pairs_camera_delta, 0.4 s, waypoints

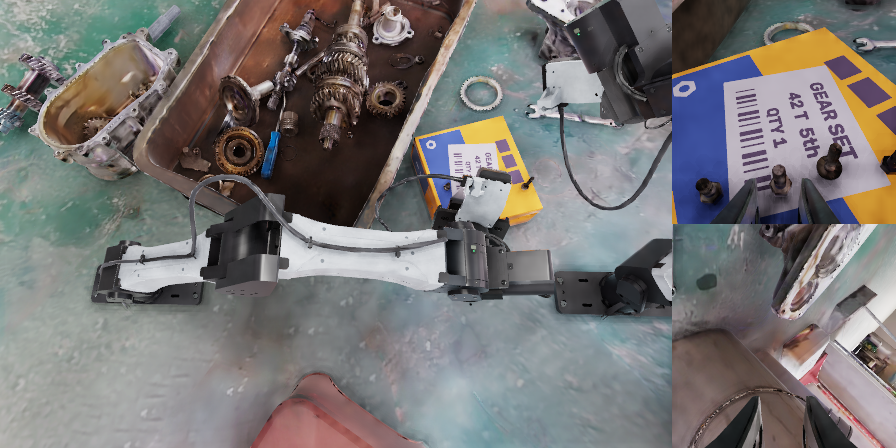R 402 -222 556, 50 -48 72, -27 -88 -40, 22. L 213 -48 658, 22 -69 69, 97 19 -12, 21. Camera 705, -8 -31 -95

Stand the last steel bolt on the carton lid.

R: position x=+0 y=+0 z=+0 rotation rx=+0.0 ry=-0.1 rz=-0.1 grip=-1 | L: position x=+3 y=-6 z=-7 rotation rx=+1.2 ry=+0.4 rz=-0.7 grip=+1
